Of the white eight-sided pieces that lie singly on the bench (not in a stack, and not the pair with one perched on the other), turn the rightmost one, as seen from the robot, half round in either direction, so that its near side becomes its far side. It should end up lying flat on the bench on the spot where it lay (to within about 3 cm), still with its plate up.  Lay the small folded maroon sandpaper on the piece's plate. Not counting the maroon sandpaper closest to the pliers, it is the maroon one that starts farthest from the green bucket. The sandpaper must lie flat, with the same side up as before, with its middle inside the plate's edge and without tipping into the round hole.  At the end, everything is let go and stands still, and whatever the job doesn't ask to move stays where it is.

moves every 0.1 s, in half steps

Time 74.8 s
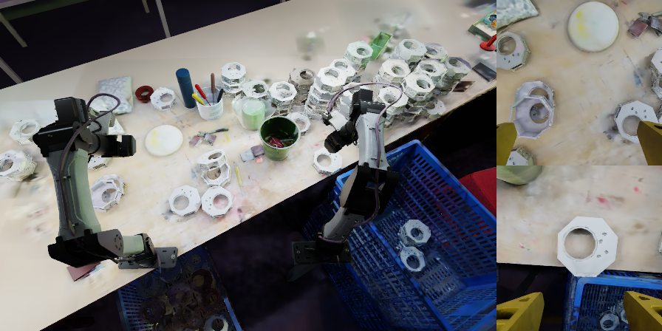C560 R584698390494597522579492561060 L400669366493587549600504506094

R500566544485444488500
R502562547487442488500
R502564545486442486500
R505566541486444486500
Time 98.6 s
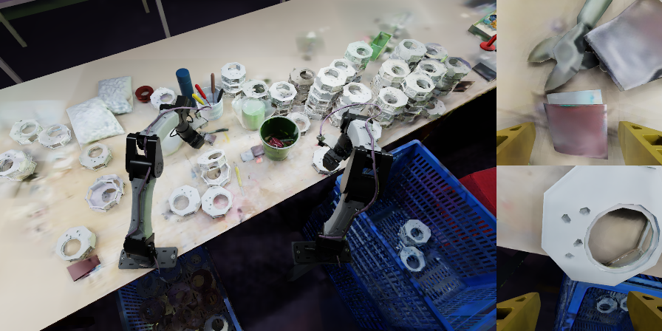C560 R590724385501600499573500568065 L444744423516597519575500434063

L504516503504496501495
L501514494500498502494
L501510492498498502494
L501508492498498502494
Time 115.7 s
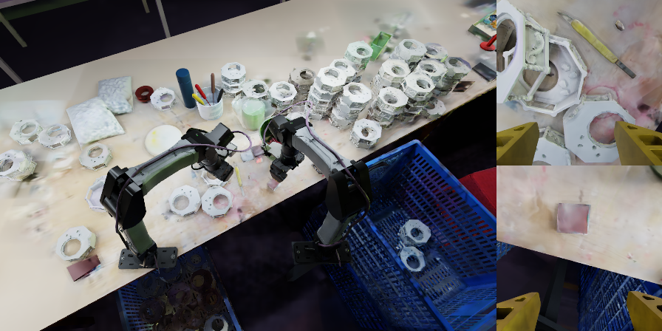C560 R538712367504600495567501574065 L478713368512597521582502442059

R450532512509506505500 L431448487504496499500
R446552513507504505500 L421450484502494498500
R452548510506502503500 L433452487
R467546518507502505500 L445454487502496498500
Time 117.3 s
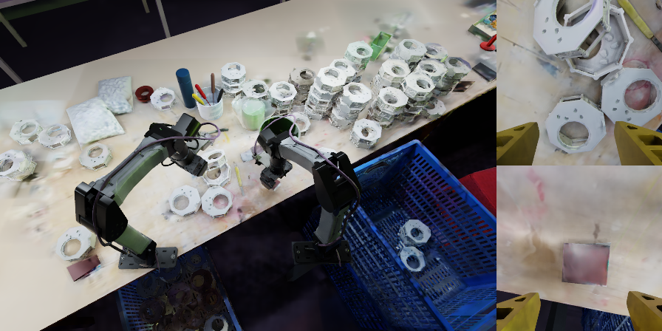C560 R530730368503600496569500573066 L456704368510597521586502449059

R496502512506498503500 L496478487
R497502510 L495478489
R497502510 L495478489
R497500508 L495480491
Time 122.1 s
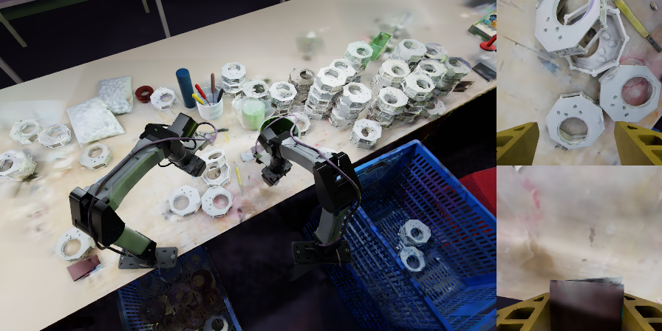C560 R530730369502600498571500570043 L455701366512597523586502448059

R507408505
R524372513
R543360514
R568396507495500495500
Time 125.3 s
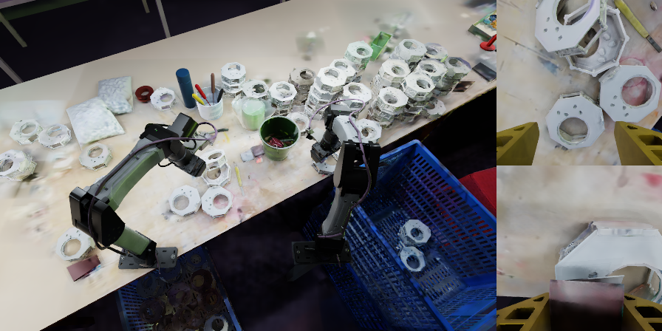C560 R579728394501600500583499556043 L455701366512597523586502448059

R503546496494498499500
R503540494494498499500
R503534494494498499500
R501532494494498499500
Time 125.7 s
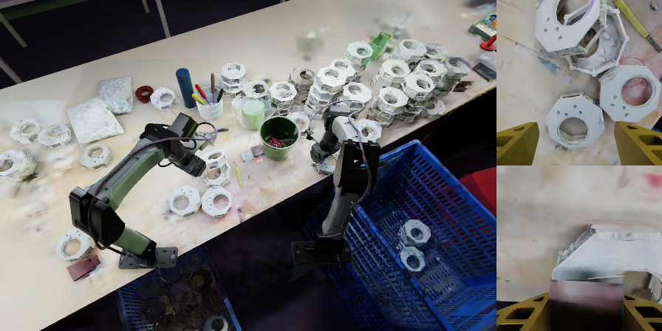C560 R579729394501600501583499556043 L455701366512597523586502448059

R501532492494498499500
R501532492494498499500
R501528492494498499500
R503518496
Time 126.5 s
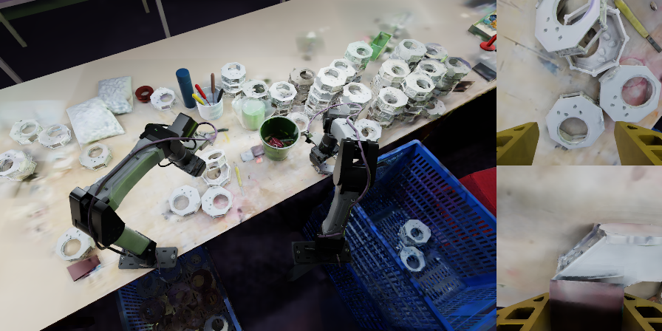C560 R579733393501600498582500557043 L455701366512597523586502448059

R502500500500500500517
R502500502500500498512
hold
hold
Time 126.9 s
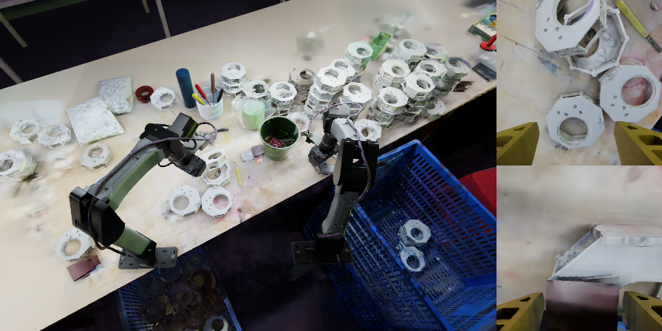C560 R579733393502600499582499557059 L455701366512597523586502448059

hold
R498480498
R498458498
R498426498
R500396502
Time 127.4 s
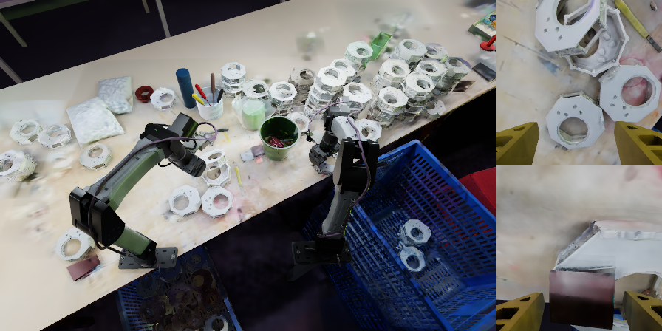C560 R579730394502600498582500557059 L455701366512597523586502448059

R500376498502500500535
R499364490500500502535
R496396481498500502520
R495430477
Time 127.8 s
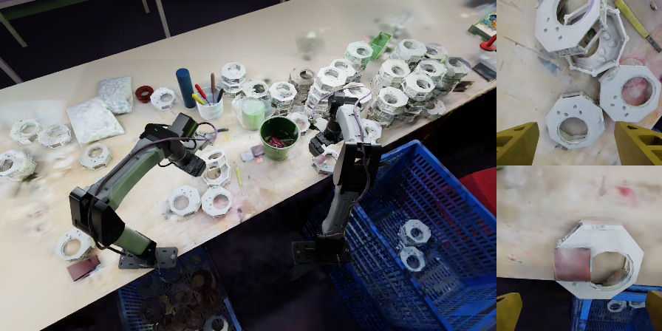C560 R580715396502600499582499557093 L455701366512597523586502448059

R495462473
R497472479
R498472488
R497472492
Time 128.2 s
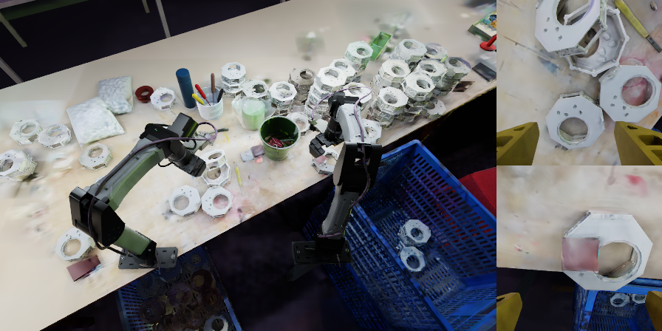C560 R579714394501600495582502557093 L455701366512597523586502448059

R499472496
R498474500506500501500
R498484502
R498496502
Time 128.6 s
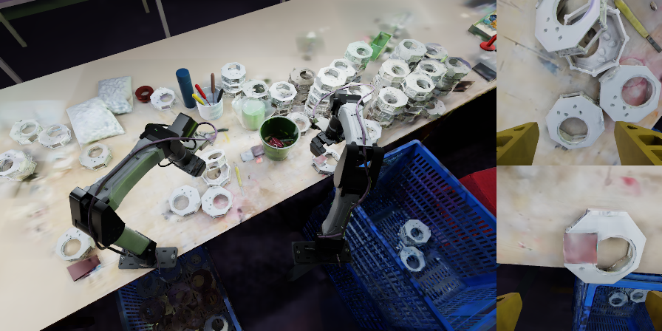C560 R579711393502600498582500557093 L455701366512597523586502448059

hold
R498504502
R498504502
R500504502
R500504502
R500504502
R500504502
R500504502
R500504502
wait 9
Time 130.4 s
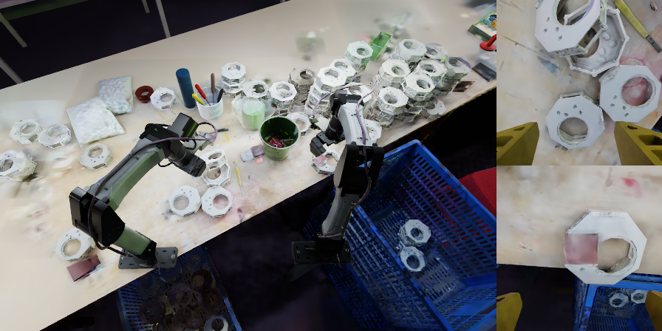C560 R579711393501600498582500557094 L455701366512597523586502448059

hold
hold
hold
hold
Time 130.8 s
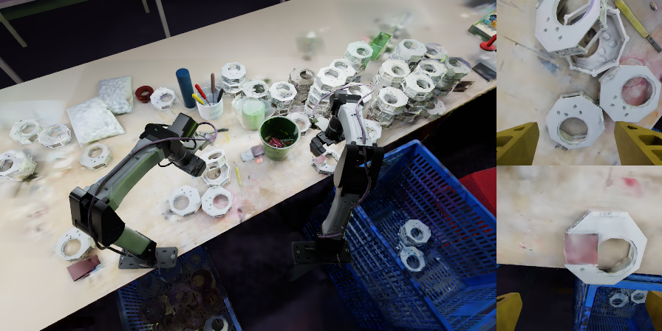C560 R579711393501600498582500557094 L455701366512597523586502448059

done
